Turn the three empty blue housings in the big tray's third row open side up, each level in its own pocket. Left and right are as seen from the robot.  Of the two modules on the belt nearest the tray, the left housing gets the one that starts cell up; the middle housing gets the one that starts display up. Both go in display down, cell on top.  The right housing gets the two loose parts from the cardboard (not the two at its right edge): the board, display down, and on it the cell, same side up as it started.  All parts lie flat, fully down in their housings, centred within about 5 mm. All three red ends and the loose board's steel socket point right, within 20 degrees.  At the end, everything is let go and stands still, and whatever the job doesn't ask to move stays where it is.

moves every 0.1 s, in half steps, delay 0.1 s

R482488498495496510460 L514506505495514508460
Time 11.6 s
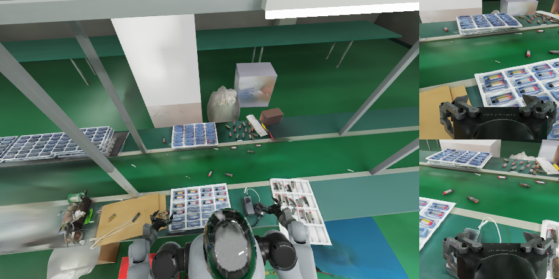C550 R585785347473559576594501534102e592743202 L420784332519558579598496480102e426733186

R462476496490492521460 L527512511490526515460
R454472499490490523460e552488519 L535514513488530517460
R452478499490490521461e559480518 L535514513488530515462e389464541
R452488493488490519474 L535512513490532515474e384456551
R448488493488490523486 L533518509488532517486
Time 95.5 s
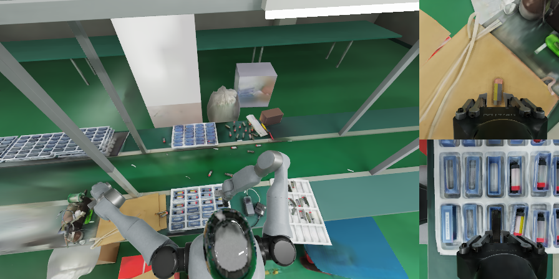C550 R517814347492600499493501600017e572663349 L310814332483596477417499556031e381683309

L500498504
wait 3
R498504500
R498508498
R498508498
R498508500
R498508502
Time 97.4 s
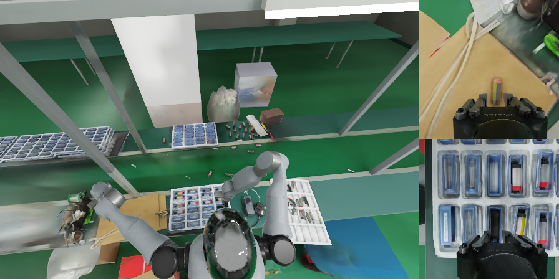C550 R517816347491600499493500600021e572665350 L310814333483596477417499556031e381683309

hold
R500494500
R500488500
R500486502
R498490502
R498494502
R498496502
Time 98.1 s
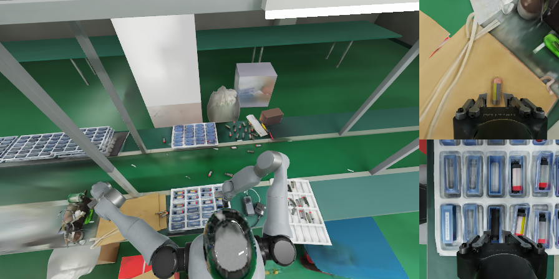C550 R517815347492600499493500600021e572664349 L310814333483596477417499556031e381683309

R498496502
R498496502
R498496502
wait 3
L496504500500502500500
L494508499500504500500
L492508497
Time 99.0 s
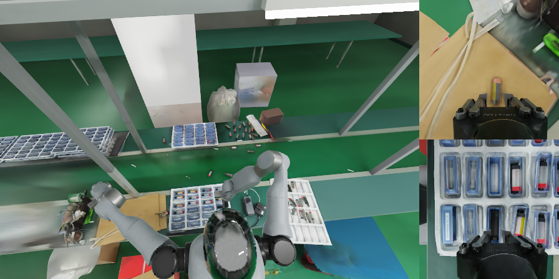C550 R517814347491600499493500600021e572664349 L309814333483596477418499557031e381684309

L492510497500504500500
L494512497
L494512495500502502500
L494510497500502500500
L498512496500504500500
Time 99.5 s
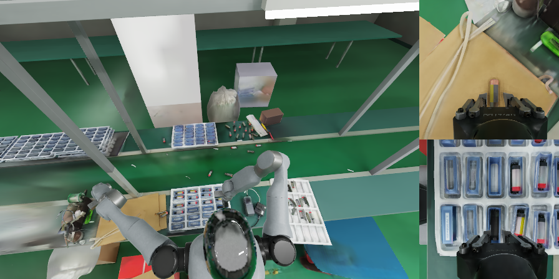C550 R517814347491600499493500600021e572664349 L308817333482596478420499560031e381686309

L496512498
L500512496500502500500
L498512498500504498500
L498512500
L498506496
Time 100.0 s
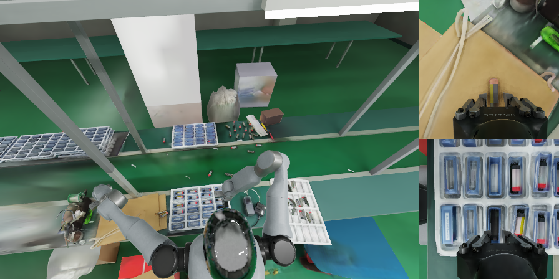C550 R517814347491600499493500600021e572664349 L308820333481596479422499563031e381688310

hold
hold
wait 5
L498500500500500502480
L498500500500500502480
L500500500498500500486
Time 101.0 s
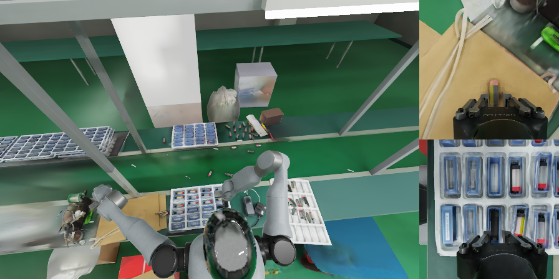C550 R517814347491600499493500600021e572664349 L308820333481596479422498563021e381689310

L500500500500502500495
hold
hold
R500480500 L498488496498500500506
R500460500 L498476498
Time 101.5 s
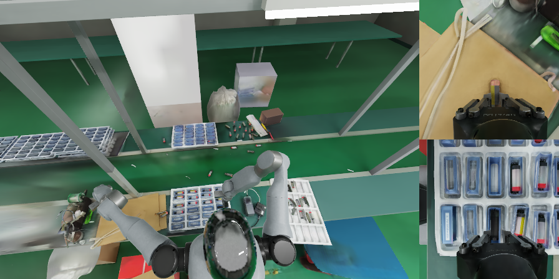C550 R517814347492600499493500600021e573663349 L308820333481596479422499563016e381687309

R502456518500502500508 L514464503506488499500
R509462533500506498508 L532460503513476495500
R511472551502506498506 L546470503513472493500
R510480557502506498500 L554478501513472495500
R516486560502508498500 L560484504513474495500
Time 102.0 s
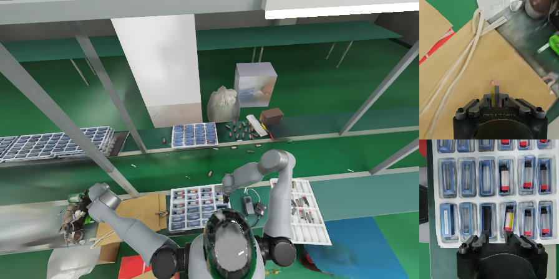C550 R519805353492600498496501600029e575656346 L313811333486598483413496549016e379677304

R518490562502508498500 L564488502511474493500
R518492562500506498500 L564490500509474493500
R516494562500506498500 L562490502509474495500
R516496564502508498500 L564492502509472495500
R516498562502506498500 L564494502509472495500
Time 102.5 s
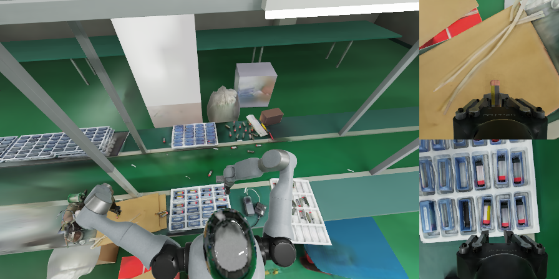C550 R522802367494600499502502600029e576655345 L327807335493599490403496524017e378666296

R516502558500506496500e485504505 L564494502506474497500e509468489
R516502558500506496500 L564494500504476496500e516464502
R516504560502506498500 L560492500504476496500
R518504560502506498500 L560494500504476496500
R516506558500506496500 L562496500504476496500e519468508
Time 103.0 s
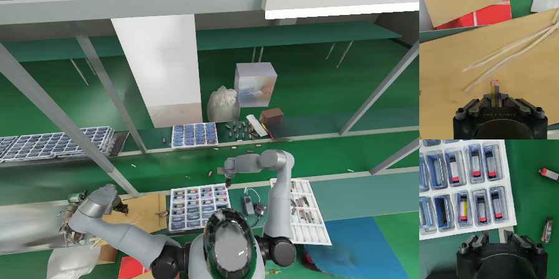C550 R526801381495600499508501600029e574657346 L342805336498600495400498499017e379659292

R516508560500506496500 L564496500504476496500e528464521
R516510560502506498500 L559494496502476500500
R518512560502508498500 L561496496502476498500
R517514556500508498500 L562496500502478498500e526472517
R516514558500506496500 L560496500500478500500e533470527
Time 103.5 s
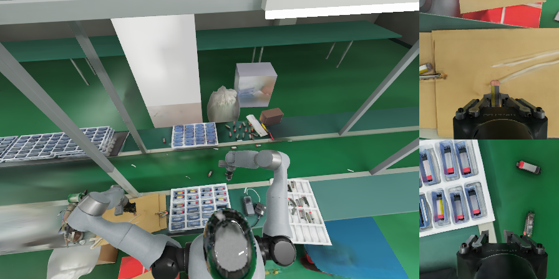C550 R529803395497600499514501599029e571663349 L357804337501600499403501474017e383652292

R518516558500506496500 L560496498500478500500
R516518558502506498500e499544514 L562498498500478498500
R517524556502506498500e501550514 L562496502502478500500
R513526552500506498500 L562496504502478500500e525480514
R511532551500506498500 L564498500500480500500e525482516
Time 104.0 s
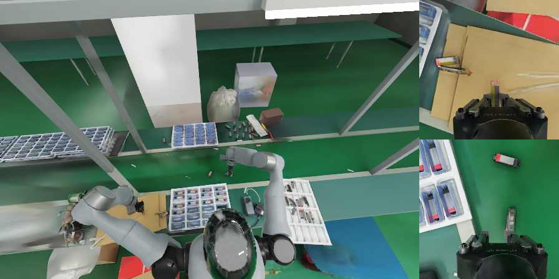C550 R533807408499600499519501598029e569672352 L371803337501600501412501453017e389646296

R511536549500506498500 L560498502500482502500
R514544540500506496500 L564498500500480500500
R511548533502506496500 L564498500500480500500
R506544519e495552506 L562498500500482502500
R505536509500504498500e502542504 L562498500498482502500
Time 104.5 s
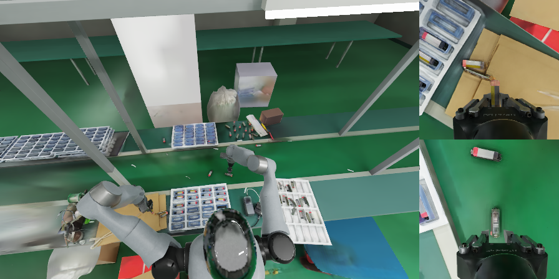C550 R536816418501600500524500597029e564685355 L386802338499600502423501436017e394643299

R498518502 L562498498498482502500
R500506502 L560498500500482502500e504500504
L562500498500484502500e502502504
L562500500498484500500
L562500500498484500500
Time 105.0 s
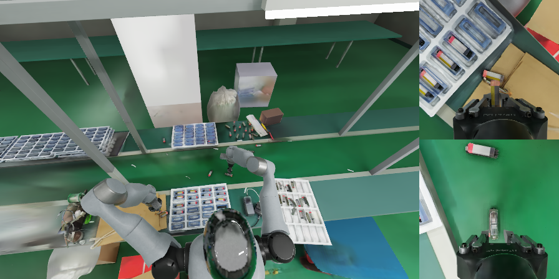C550 R536820418501600499526500597029e564689355 L401802339497600501436499423017e397642302

L560498502500484502500
L560498498498484502500
L560500498498486502500
L560500500500486502500
L560500500498486502500e502514516
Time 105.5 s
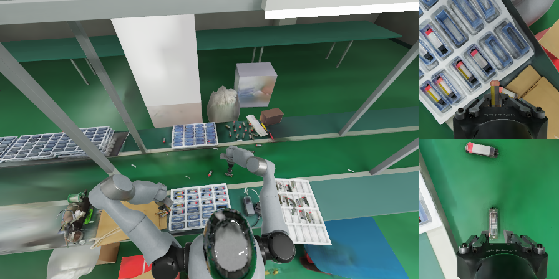C550 R536820419501600499526500597029e564689355 L416802340496600500449498414017e400643308

L560500500498488502500e502516518
L562500502500488500500
L560500498498488502500
L559500498498488502500
L560500500498488500500
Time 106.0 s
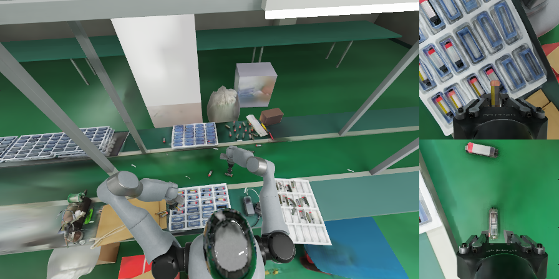C550 R536820419501600499526500597029e564689355 L430802340494600499462497408017e403646313

L560500502498488500500
L558500504500490500500
L558500506500490500500
L558502502498490498500
L558502504500490498500
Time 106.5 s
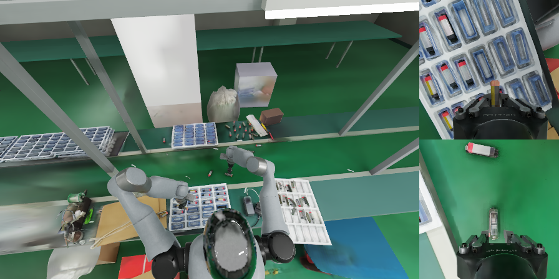C550 R536820418501600499526500597029e564689355 L446802341495600497473495404017e408650320

L558502504500490498500
L560500504500492498500e552494527
L558502506500492498500e562488528
L554502505500492498500
L554502505500492496500
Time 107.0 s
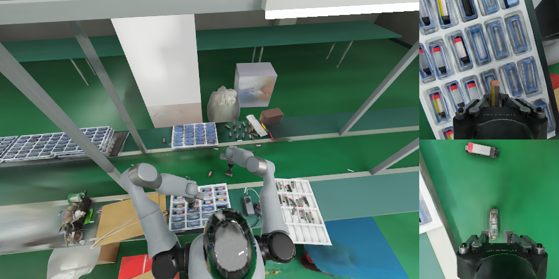C550 R536820418501600499526500597029e564689355 L461803342497600496482496402017e418651327

L558502504501492494500e544498518
L558502504499492494500e550494519
L552502505500494496500
L556504507501492494500
L558506502499494494500
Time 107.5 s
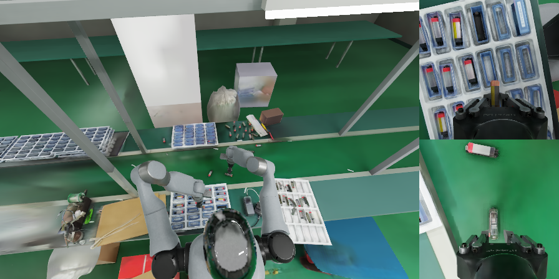C550 R536820418501600499526500597029e564689355 L476804343503600496490497401017e426653332

L558506504501494492500e531508513
L558504504501494492500e531506513
L554506503501494492500
L556506503501494490500
L556508501501494490500
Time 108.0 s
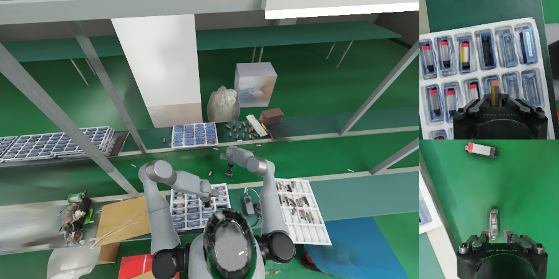C550 R536820418501600499526500597029e564689355 L490806344510599497496498400017e431657335

L560508502501494488500
L558510502499494488500
L552510501499494488500
L534506501501498492500
L526508499501498494500
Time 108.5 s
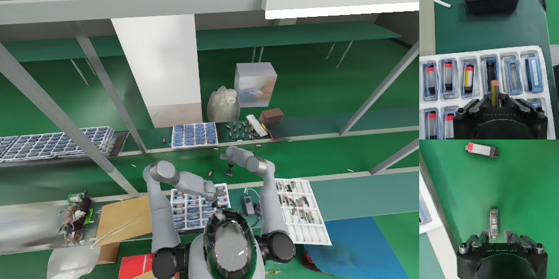C550 R536820418501600499526500597029e564689355 L504809345520598499502498400017e432664339

L528510501501498494500
L526510497499498494500
L520506500501498494500
L516504500
L510502497
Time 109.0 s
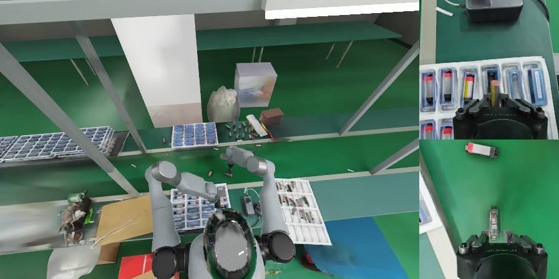C550 R536820418501600499526500597029e564689355 L510811345525597500504499400017e433668340

L508502499500500498500
L506506499500498496500
L508508497
L506510497498500498500
L506508499498500496500e490518503
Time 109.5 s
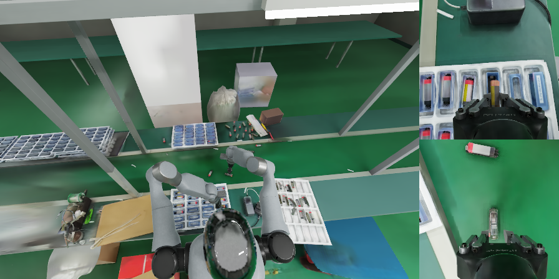C550 R536820418501600499526500597029e564689355 L512813345528596501505499400017e433670341

L502502498e488514501
hold
L502498498
hold
hold
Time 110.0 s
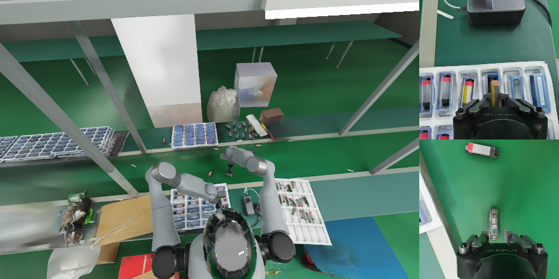C550 R536820418501600499526500597029e564689355 L512814346529596500505499400017e432672341

hold
L504500500
L506502503
L508504505
L508504505
L504506502
L502508500
L500510500
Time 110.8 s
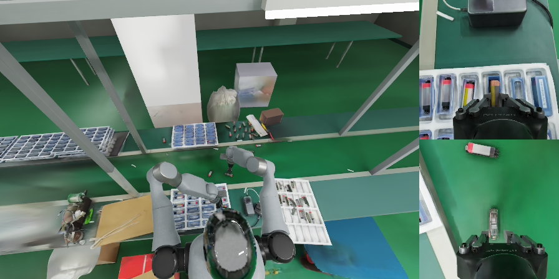C550 R536820418501600499526500597029e564689355 L514815346529596500505499400017e433673342

L500510502
L498506502502500502514
hold
Le492508499
L500502498498500500494e492508499
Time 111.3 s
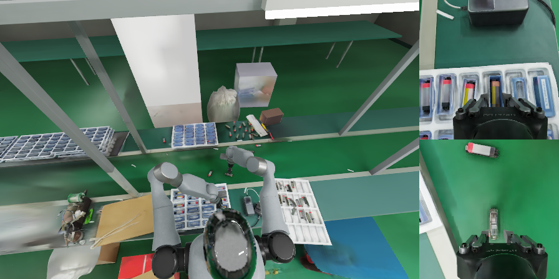C550 R536820418501600499526500597029e564689355 L514816347528596501505500400027e433674342

L500502498498500498491
L500500502500500500493
hold
hold
hold
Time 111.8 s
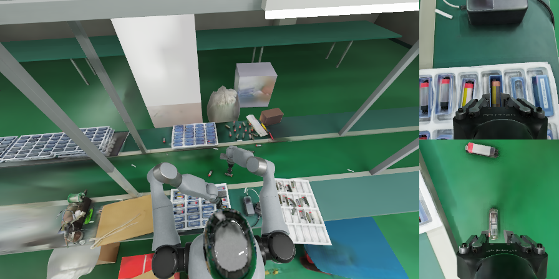C550 R536820418501600499526500597029e564689355 L513816346529596500505499400021e432675342

hold
L500496500
L500490500
L500486500
L502490500
L500496498
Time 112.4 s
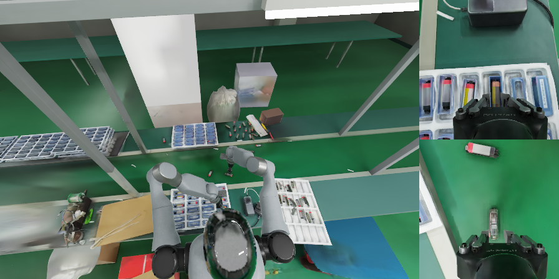C550 R536820418501600499526500597029e564690355 L514814346529596500505499400021e432674342

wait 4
R500506498
R500510498
R498512498
R498512498500498500500
R500512498
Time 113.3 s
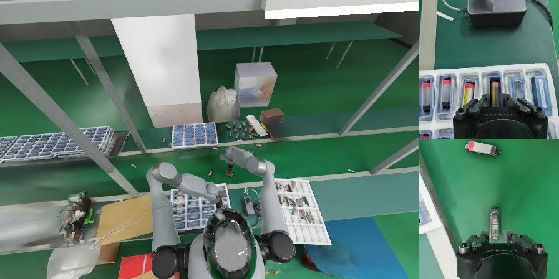C550 R536822418501600499525500597029e564691356 L514814346529596500505499400021e432673342

R502510500
R502512500
R502512500
R502512500
R502512502500498500500
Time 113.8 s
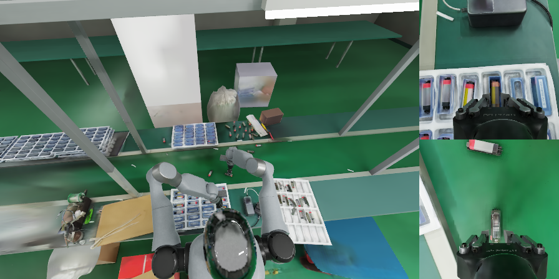C550 R535824418501600499525501597029e564693356 L514814346529596500505499400021e432673342

R502512500
R502512498
R502506500
hold
hold
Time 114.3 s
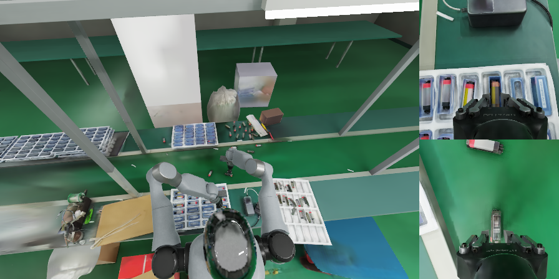C550 R535826418501600499524501597029e563695356 L514814346529596500505499400021e432673342

hold
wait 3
R500500500500498498482
R500500500500498500482
R498500500500500500488
R500500500500502500495
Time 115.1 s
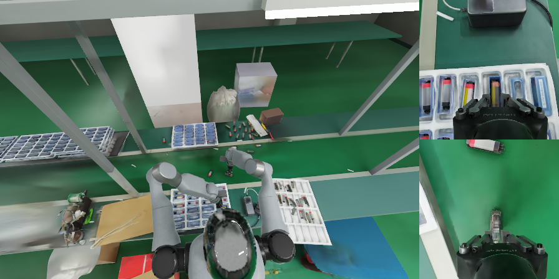C550 R536826418501600499523500597017e563695356 L514814346529596500505499400021e432673342

R500500500500500500495
R500500500500500500495
R500488500500500500505 L500480500
R500476500 L500460500
R498456500511490507500 L500454500491492489512
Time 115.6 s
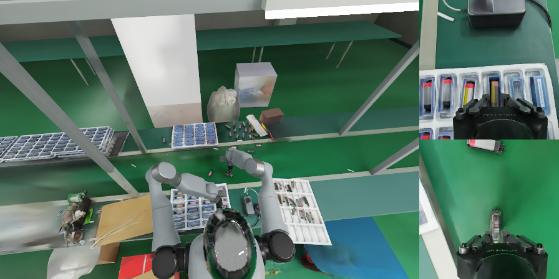C550 R536825418502600499523501597017e564693355 L513811346528596500505499400021e430672341

R494444495521480512500 L496460496480486480512
R494442477523478514500 L488464501478484480509
R485446466523476514500e587432474 L486466503478484480500
R484450456521476514500e587444470 L482468502478482480500
R478452456521478516500 L478468502476482480500e446502473
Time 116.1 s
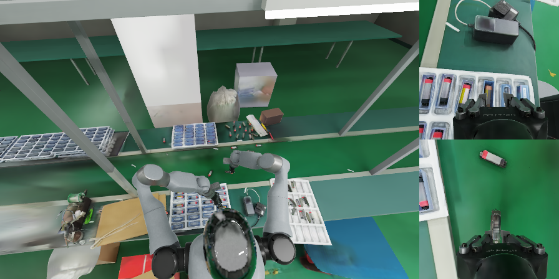C550 R535813417490598519507482598017e580676351 L512800345545588488515479403032e416670335

R480454454521476516500 L478468502476482478500e448506473
R481456452521476514500 L475470506478482480500
R485460450523478514500 L474472501478482480500
R483462450523478514500 L474474497476484480500
R485466446521478514500 L472476497476484480500
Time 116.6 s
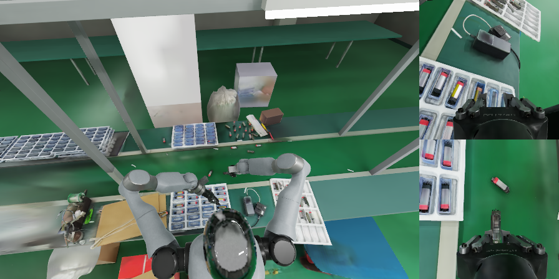C550 R530801408471589536490460591017e596666343 L507791344565573478523454414032e402673328

R483466448521476514500 L474474501478482480500
R483468448521478514500 L474474501476482480500
R483468448523478514500e553504467 L474474499476482478500
R483470446523478514500e551508467 L472476499478482480500e459534468
R483472446521480514500 L470478497476484480500
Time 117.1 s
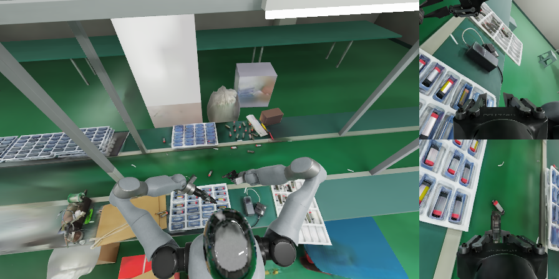C550 R525792397452575546478439576017e609664335 L502782343581553475523432430032e391679320

R481472448521478514500 L474474497476484478500
R481472450523478514500 L474474501478482480500
R485474450523478514500 L472474497476482480500
R483476446521478514500 L472476495476484480500
R485478448521480514500 L472478495476484480500
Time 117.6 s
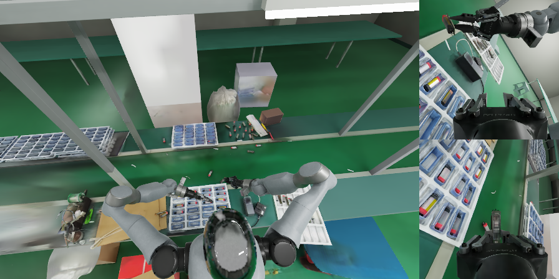C550 R519784385433556548473421555017e617667329 L496773342593530480516415450032e383686312

R481478448521480514500e528528483 L474476495476484480500
R483480448521480514500e525530486 L475476493476484480500
R483478450523480514500 L477474494476484480500
R481480450523478512500 L491482493479486484500
R481482450521478512500 L505490492485490488500
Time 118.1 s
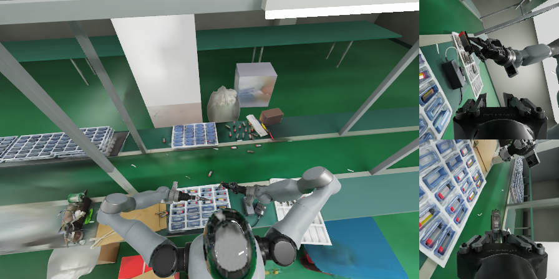C550 R513776373417536543476408530017e623673327 L490765342599507490504404471032e378691306

R483482452523478514500 L507496493493496493500e509494513
R482482454523480514500 L500500496e510488517
R482484454523480512500 L500504498
R478482454523478512500e501530506 L498504498
R476482455523478514500e497532510
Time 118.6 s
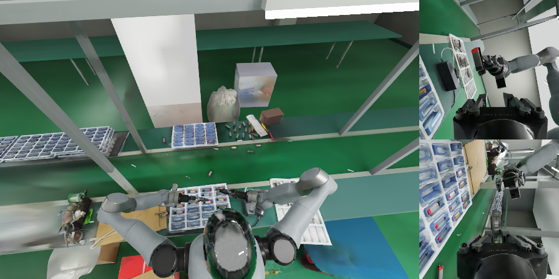C550 R507770359406516529484401504017e623679329 L491764341600503493501403476032e379691306

R478482462521482514500
R484492474513488507500
R486492481512490505500 Le507490511
R484490480513488507500 Le509490513
R484492480511488507500
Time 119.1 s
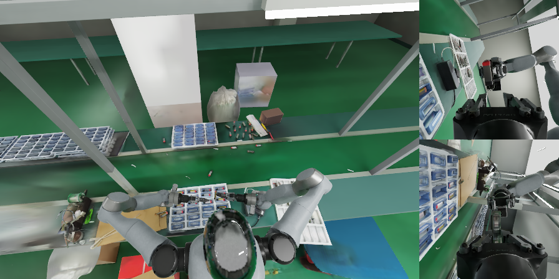C550 R502766351402504517494401487017e621684331 L490764340600503493501403476032e379690307

R487494485508492505500
R489494487508494505500
R493496493504496502500
R492498495504496500500
R490496495506496503500
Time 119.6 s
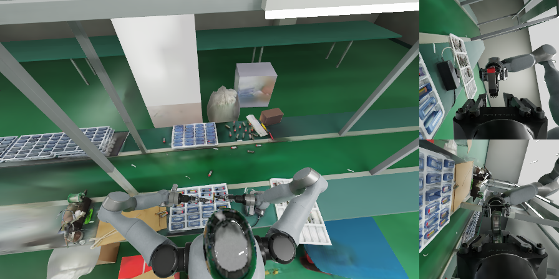C550 R500765348401499511498402481017e619686334 L490764341600503493501403476032e380690308

R488496495506496505500
R489498493504494502500
R490498495504494502500
R494496497
Le505494507
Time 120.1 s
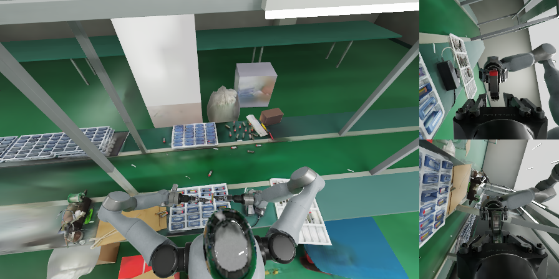C550 R497764347400497508501403477017e617687335 L490764341600503493501403476032e380690308

Le505494507
hold
hold
hold
L510500503
L520500504
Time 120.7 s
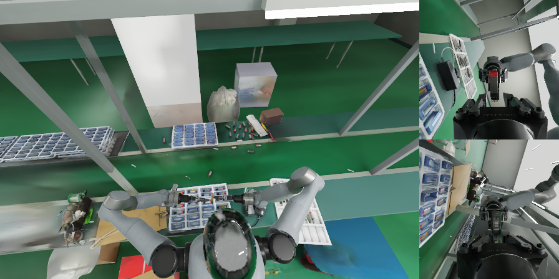C550 R497764347400497507502403477017e617687336 L491764341600503493501403476032e380689309

L522500504
L512498501
L510498501
L512500501
L516498500
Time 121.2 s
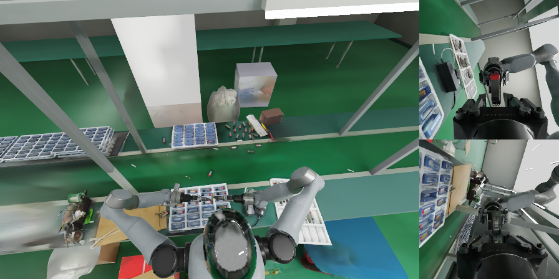C550 R497764347400496507502403477017e617687336 L494765342600503493501403476032e382689311

L514498499
L514498499
L510500499e513494515
L506498499498500500479e511492513
L502500498498502500479
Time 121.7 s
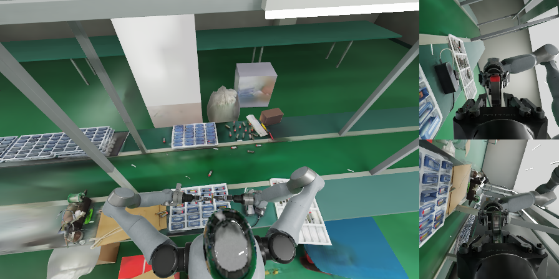C550 R497764347400496507502403477017e617687336 L497765342600503493501403476029e383689313

L500500500500500500486
L500502500500500500493
L500502500500500500493
L500500500500500500493
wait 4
R500500500500500500516
R500500500500500500516
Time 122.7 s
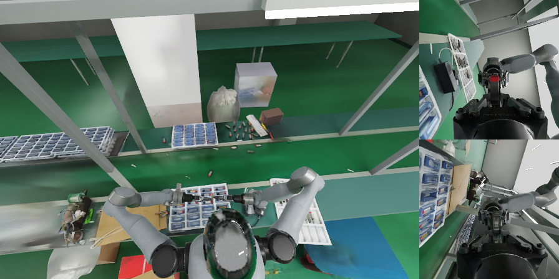C550 R497764347400496507502403477018e617687336 L497764342600502493501403477019e384689313

R500500500500500500512
hold
hold
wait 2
R522502500
R544502498
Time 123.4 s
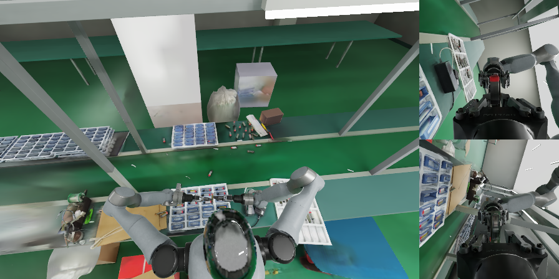C550 R498764346400496507502403477032e617687335 L497765342600503493501403477019e384688314

R558504506500506498500 L496514500509508511490
R558500508500510498500 L494528501516516522490
R558498508500510500500 L491532505520518526504
R558498506500510500500 L489534505520518526500
R558498508500512498500 L488534503520518526490
